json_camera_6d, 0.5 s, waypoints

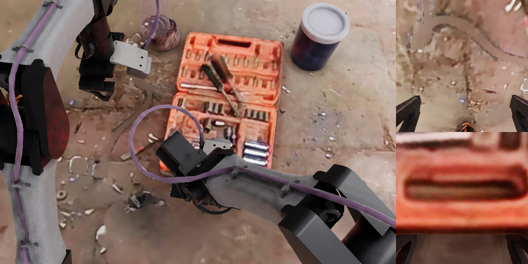R 24 117 814, 6 16 99, 98 17 -9, 89. L -192 -115 818, -2 47 88, -7 88 -47, 89. Camera 792, 0 -46 -89
{"right": {"position": [0.024, 0.117, 0.814], "rotation": [0.181, -0.973, 0.146, 0.982, 0.170, -0.088], "gripper": 0.089}, "left": {"position": [-0.192, -0.115, 0.818], "rotation": [0.997, 0.071, -0.012, -0.068, 0.882, -0.466], "gripper": 0.089}}

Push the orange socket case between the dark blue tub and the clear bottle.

{"right": {"position": [0.039, 0.059, 0.838], "rotation": [0.205, -0.978, 0.036, 0.975, 0.201, -0.099], "gripper": 0.089}, "left": {"position": [-0.192, -0.115, 0.818], "rotation": [0.997, 0.072, -0.012, -0.069, 0.882, -0.466], "gripper": 0.089}}
